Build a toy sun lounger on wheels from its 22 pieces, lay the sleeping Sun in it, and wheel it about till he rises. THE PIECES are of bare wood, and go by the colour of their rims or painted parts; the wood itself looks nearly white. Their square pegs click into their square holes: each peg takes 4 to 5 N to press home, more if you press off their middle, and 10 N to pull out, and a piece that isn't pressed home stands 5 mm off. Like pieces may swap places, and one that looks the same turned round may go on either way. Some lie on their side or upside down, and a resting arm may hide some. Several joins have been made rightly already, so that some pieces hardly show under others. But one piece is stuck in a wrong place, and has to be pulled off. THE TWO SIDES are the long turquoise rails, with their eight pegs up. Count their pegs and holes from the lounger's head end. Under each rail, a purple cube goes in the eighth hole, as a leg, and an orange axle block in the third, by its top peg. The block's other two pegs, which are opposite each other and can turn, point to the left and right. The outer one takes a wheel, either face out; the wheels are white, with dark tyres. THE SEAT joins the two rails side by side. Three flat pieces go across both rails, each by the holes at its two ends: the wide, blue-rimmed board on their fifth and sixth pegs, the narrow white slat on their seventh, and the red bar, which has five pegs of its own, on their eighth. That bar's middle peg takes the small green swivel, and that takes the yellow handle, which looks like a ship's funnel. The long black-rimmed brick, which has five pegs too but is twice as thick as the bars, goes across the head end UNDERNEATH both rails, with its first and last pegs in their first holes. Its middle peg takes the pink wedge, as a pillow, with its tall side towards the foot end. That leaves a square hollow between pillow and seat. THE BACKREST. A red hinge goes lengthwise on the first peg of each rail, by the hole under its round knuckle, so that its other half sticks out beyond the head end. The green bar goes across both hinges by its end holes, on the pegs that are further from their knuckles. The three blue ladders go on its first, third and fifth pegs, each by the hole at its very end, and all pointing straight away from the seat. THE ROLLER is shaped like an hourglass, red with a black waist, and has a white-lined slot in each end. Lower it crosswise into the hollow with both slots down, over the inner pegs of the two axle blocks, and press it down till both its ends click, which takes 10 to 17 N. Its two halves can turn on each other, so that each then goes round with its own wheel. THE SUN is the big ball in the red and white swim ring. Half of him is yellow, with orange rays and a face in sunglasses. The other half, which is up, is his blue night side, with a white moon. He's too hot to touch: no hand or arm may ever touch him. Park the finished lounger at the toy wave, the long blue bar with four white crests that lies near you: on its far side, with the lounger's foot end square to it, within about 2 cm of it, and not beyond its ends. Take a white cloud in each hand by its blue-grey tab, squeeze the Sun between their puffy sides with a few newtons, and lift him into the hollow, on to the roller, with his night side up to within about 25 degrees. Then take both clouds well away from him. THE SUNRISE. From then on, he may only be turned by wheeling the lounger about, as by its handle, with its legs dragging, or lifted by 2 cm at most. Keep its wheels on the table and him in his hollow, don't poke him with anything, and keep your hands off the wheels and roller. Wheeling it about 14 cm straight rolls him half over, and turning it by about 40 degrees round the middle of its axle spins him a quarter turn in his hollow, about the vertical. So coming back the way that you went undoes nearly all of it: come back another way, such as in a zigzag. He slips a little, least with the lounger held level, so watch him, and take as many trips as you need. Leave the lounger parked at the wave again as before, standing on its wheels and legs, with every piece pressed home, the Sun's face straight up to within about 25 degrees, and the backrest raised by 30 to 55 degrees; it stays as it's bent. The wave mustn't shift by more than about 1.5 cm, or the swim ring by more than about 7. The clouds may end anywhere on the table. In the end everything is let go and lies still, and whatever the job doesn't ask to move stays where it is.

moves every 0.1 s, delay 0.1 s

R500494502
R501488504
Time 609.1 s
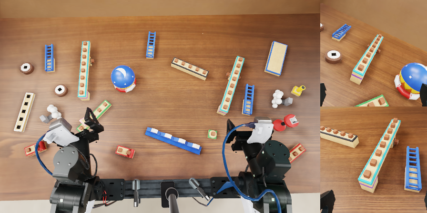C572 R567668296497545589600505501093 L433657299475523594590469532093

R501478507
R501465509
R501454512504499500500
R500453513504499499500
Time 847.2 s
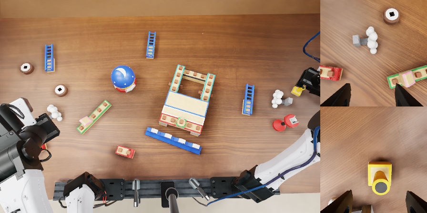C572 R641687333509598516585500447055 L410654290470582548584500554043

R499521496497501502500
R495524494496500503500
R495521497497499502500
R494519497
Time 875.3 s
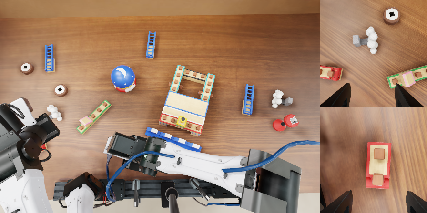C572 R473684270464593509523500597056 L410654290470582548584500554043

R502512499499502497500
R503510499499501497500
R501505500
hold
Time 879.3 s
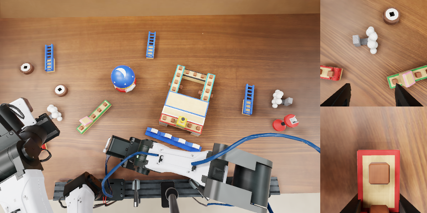C572 R470698271467594510528500596031 L410654290470582548584500554043

R498472502
R495466503
R489462504501500505490
R485465505502500507490
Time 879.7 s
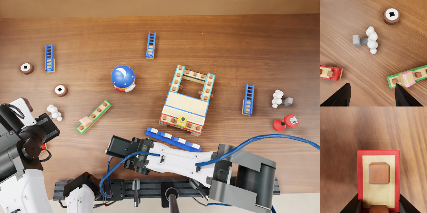C572 R474696270473596508528500596031 L410654290470582548584500554043

R484471506502500508490
R488478505502500507490
R489480504501500506490
R489480504501500506490
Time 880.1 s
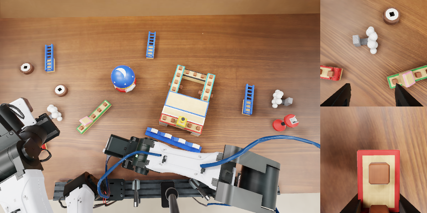C572 R473693270472596508528500596031 L410654290470582548584500554043

R489480504501500506490
R490482504501500505490
R494488503501500503490
R498496501
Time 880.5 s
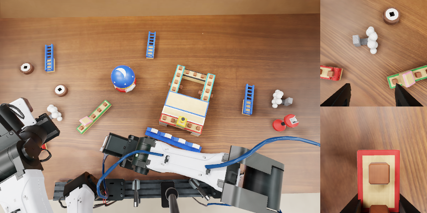C572 R470688272467594510528500596031 L410654290470582548584500554043

hold
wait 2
R503496512500505500490
R507492524500510500490
R511488535500515500490
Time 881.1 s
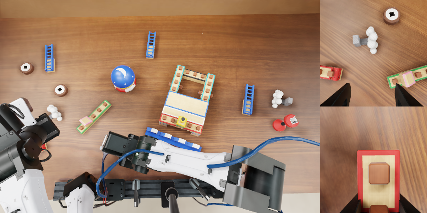C572 R471687273468594510530500595031 L410654290470582548584500554043

R512485538500517501490
R511485536500517501490
R513485537500518501490
R516487537500519501490
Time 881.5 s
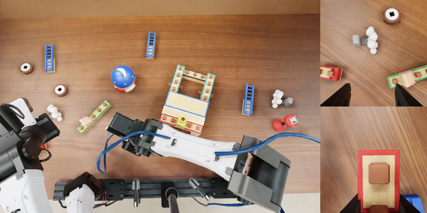C572 R475683285471594514544500590031 L410654290470582548584500554043

R516488535500519501490
R518489535501519501490
R519489535501520501490
R520490534501519501490
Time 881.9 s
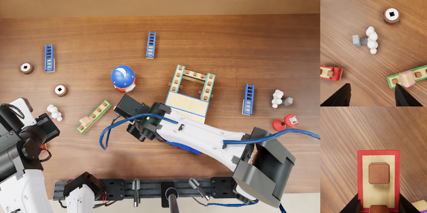C572 R481680297474595519560500580031 L410654290470582548584500554043

R522489534501519501490
R524489534501520501490
R523490532501519501490
R525490532501519501490
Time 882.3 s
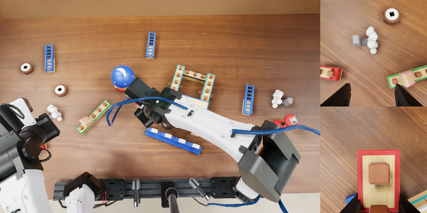C572 R489678308478595524574500567031 L410654290470582548584500554043

R527491531501520501490
R527492529501519501490
R528492529501519501490
R530492529501520501490
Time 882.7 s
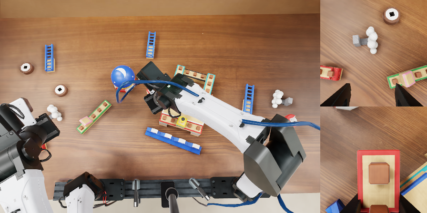C572 R498675318483595527585500553031 L410654290470582548584500554043

R529492527501519500490
R531494526501519500490
R533495525501520500490
R532497523501519500490
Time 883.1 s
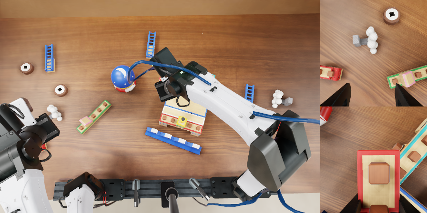C572 R508673327488595530593501536031 L410654290470582548584500554043

R534498523501519500490
R535498522501520500490
R535499520500519500490
R537500519500519499490
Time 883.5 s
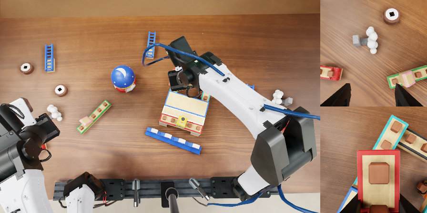C572 R519672334493594532598501518031 L410654290470582548584500554043

R538501518500520499490
R536503517500519499490
R538504516500519499490
R538506514500519499490
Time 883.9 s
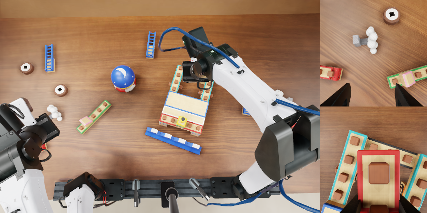C572 R531670340499594534600501500031 L410654290470582548584500554043

R537508512500518499490
R525508507499513499490
R520510505499511499490
R517512504499510499490
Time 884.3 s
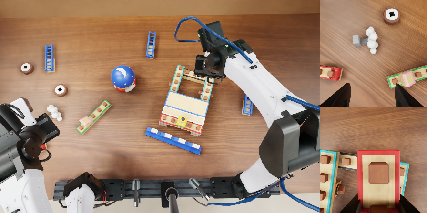C572 R542669344504594535599502484031 L410654290470582548584500554043

R519513504499510499490
R518514504499510498490
R515515502498509498490
R510516500497507498490
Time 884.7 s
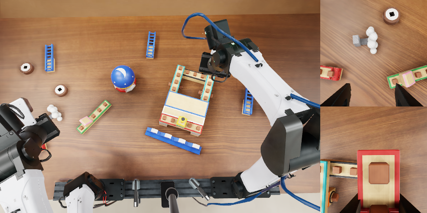C572 R546669345506593535597502478031 L410654290470582548584500554043

R509518500497506499490
R509520500497505499490
R509522500497505498490
R509525498496505498490
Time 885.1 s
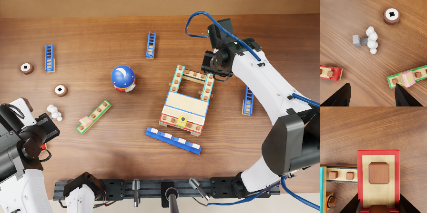C572 R548669346507593536597503474031 L410654290470582548584500554043

R508526496496505498490
R507526495495505498490
R506526493494504498490
R505525493494503498490
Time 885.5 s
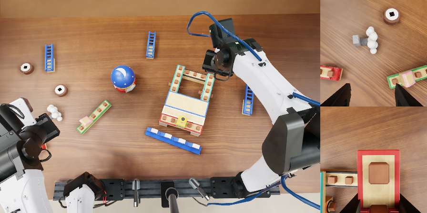C572 R549669347507592537596504473031 L410654290470582548584500554043

R505524493494503498490
R505524493494503498490
R504520494495503498490
R503511497498502498490
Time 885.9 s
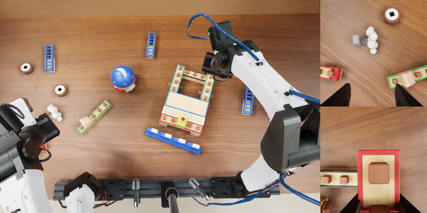C572 R550674346508594534596502471031 L410654290470582548584500554043

R502503499
hold
hold
hold
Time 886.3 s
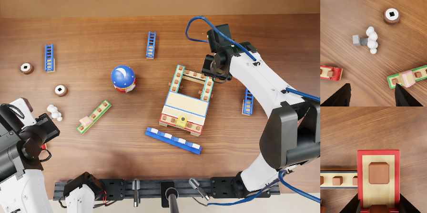C572 R551676345510594532595500469031 L410654290470582548584500554043

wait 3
R499498500
R499498500
R499498500
R499498500
R498504500
R498508501
R499508500
R499509499
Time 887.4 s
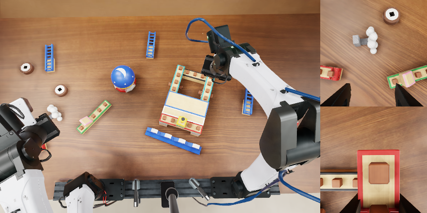C572 R551677346510594533595500469031 L410654290470582548584500554043

R500511499
R500513499
R500512499
R500513499
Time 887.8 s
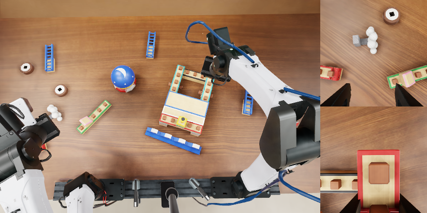C572 R551678346510593534595501469031 L410654290470582548584500554043

R501515499
R501513498
R501511498
R500508499
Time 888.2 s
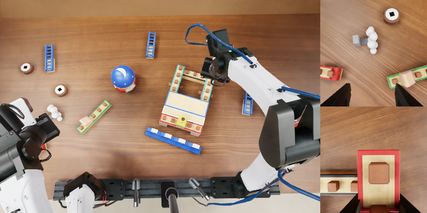C572 R551680346510593534595501469031 L410654290470582548584500554043

R500507499
R500507499
R500507499
R500506499
R500503500
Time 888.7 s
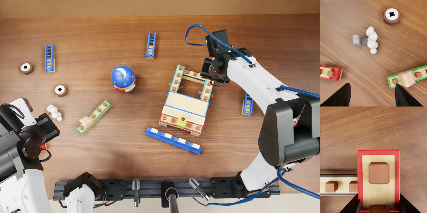C572 R551682346510594533595500469031 L410654290470582548584500554043

hold
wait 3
R499501500
R498502500
R499503499
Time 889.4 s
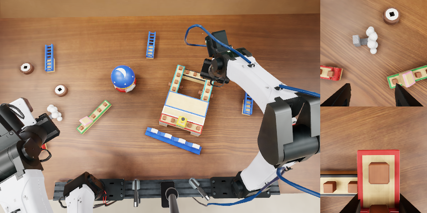C572 R551682346510594533595500469031 L410654290470582548584500554043

R500505498
R500505497
R500505498498500500490
R500504498
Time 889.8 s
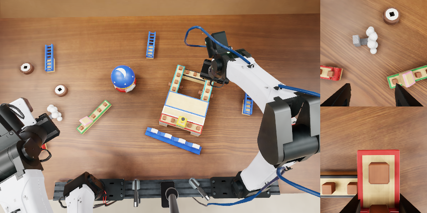C572 R551683346510594533595500469031 L410654290470582548584500554043

R499503498
R499501499
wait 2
R500503499500500500490
R501506500501501501490
R501507500
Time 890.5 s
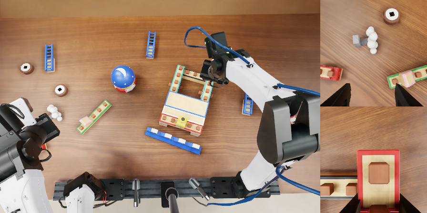C572 R551684346511594533595500469031 L410654290470582548584500554043

R501508499
R500510498499500500490
R500510497
R500509497
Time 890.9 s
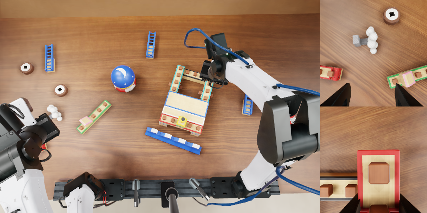C572 R551685346511594533595500469031 L410654290470582548584500554043

R500509498
R500508498
R500508498
R501507498
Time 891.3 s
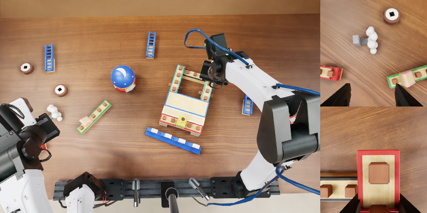C572 R551686346511594533595500469031 L410654290470582548584500554043

R501505497
R500505497
R500505497
R500505497
R501505497
R500505497
R500506497
R500505497
R501505497
R501505497
R501502498
R501498499500500500490
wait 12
R500499499500500500517
R500499499500500500517
R500499500500500500515
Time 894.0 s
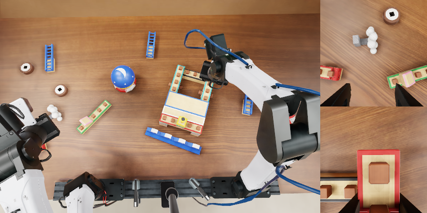C572 R551686345511594533595500469040 L410654290470582548584500554043

R499496502
R499496503
R499496503
R499496503
R499496503
R499496503
R499496503
R499496503
R500496503
R500496503
R499496503
R499497502
R500498502
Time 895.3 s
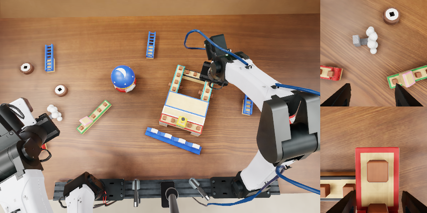C572 R551686345511594533595500469047 L410654290470582548584500554043

hold
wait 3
R499493499 L497503500500496498500
R498487498502499501500 L494507500499492496500
R497478498 L490512500498486493512
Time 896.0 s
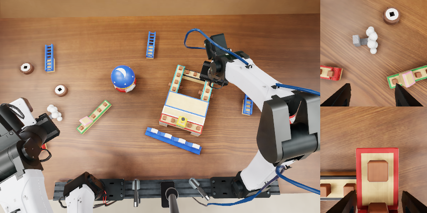C572 R551685345511594532595500469047 L410654290470582548584499554043

R497470496 L486515499498480491512
R498464496 L483517497498476491506
R498463497502500501500 L482517496498474492500
R508465494502501501500 L482516495499473493500
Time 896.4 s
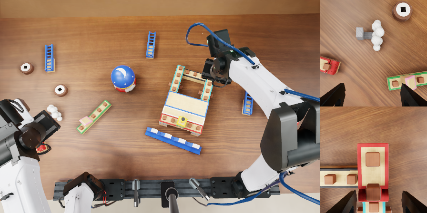C572 R551678343511594532595499469047 L407659290471587540574494567054

R517468492503502501500 L482518494498472492500
R527472488504502501500 L483518493498473493500
R535475486504502501500 L484517492498474494500
R530485484 L487512493498478496500
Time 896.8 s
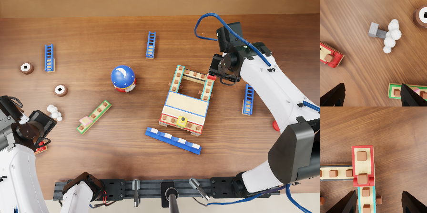C572 R557666342511593536594502466047 L403665289470590530555491583054

R528494476499499500500 L488512493498479497500
R528499472498499500500 L488512493498480498500
R531497470499499500500 L487512493499480498500
R531495469500499500500 L487513492498480498500
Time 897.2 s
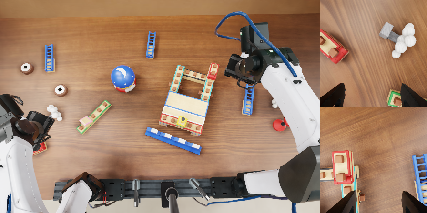C572 R567660337512591539593504463047 L400669288469592522539491592054

R530496466500499500500 L488514491498480498500
R529498464500499499500 L489514491497479498500
R518503474 L491510492498484499500
R516504473499497499500 L491510492498484499500
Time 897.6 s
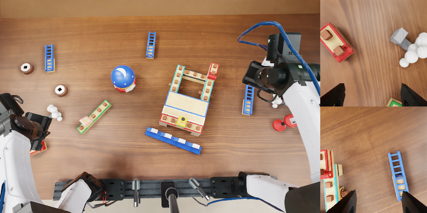C572 R578654328515589544591505459047 L398673287469594515523492597054

R518507469498498500500 L490510492498483500500
R524505462499499499500 L489513491497481499500
R515505472 L491510492498485500500
R512507471500497499500 L490509492498485501500
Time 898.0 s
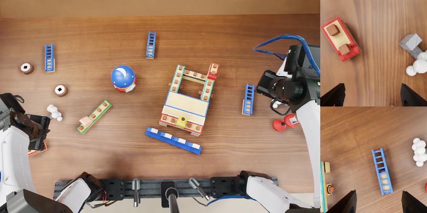C572 R586651320518587546590504457047 L396676286470595509509494599054

R513511466499498499500 L490510491498484501500
R518510459500499498500 L490514489497481500500
R510508472 L492510490497485501500
R506512473499497499500 L492511490497485501500
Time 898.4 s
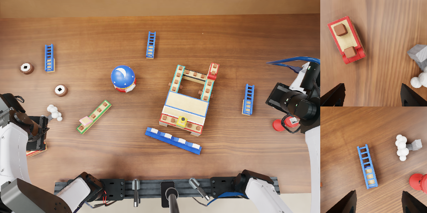C572 R592649310522584549589503455047 L394679284469595504496495600054

R505516473498498499500 L492511489497484501500
R507517470498499499500 L492513489497483501500
R504514475499498499500 L493510489497485501500
R502516480498497499500 L493510489497486502500
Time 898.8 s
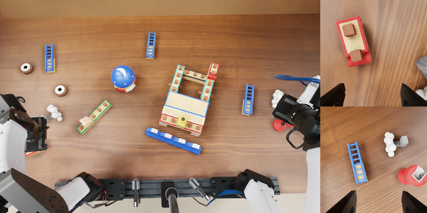C572 R596649302526582551588502453047 L393682283470595498483496598054

R500517483497497500500 L493510489497487502500
R499517485497498500500 L494509490497488501500
R499517486497498501500 L496509489496489501500
R499517487497498501500 L496508490496490501500
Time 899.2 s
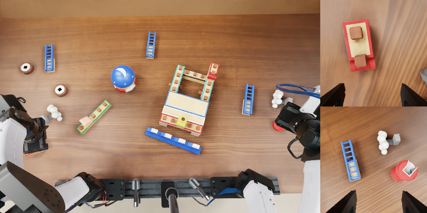C572 R597649297529580553588500452047 L391684282470595494473497596054

R498516490497498502500 L496506491497492501500
R496516494496497502500 L495507491497491502500
R496516496496497502500 L494508490497490502500
R496516496496497503500 L495508490497490502500
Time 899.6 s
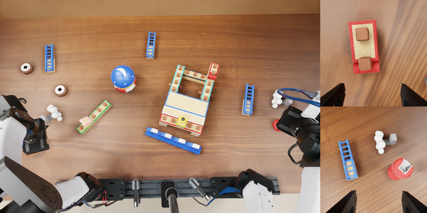C572 R598649295530579554588499452047 L391686281470595491467498594054

R496516496496498503500 L496506491497492501500
R496516497496498503500 L497504492497495501500
R497512498497498502500 L497503493497496501500
R498507499 L497502493497497501500
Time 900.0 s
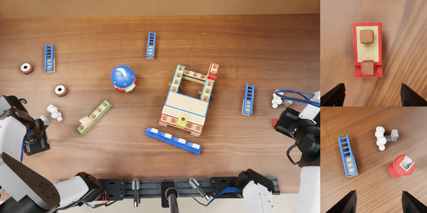C572 R597652294529580552588499453047 L390687280471595489462499593054

R499504500 L497502493497497501500
R500502500 L498502495498498501500
L499501496
L500501498
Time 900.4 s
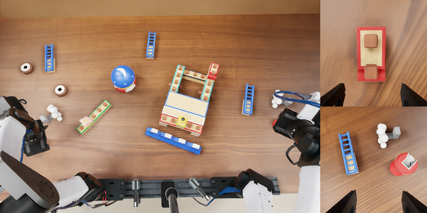C572 R597653294527581552589499454047 L390687279470594487460500592054

L501501498
L501501499
L501501499
L501501499
L501501499
L502501499
hold
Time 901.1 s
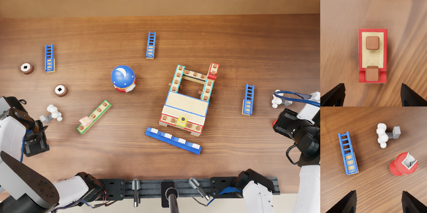C572 R597653294527581552589499454047 L389687278470594486460500591054

hold
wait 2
L495507496499501499500
L490513492498502499500
L491513492497502498500
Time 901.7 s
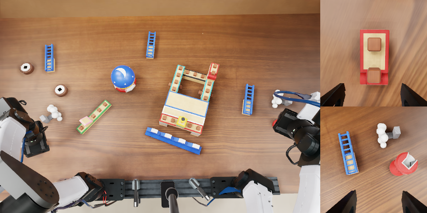C572 R597653294527581552589499454047 L388688278469594486459500591054

L497515495497503498500
L498514499
L500514499499501499500
L500512498
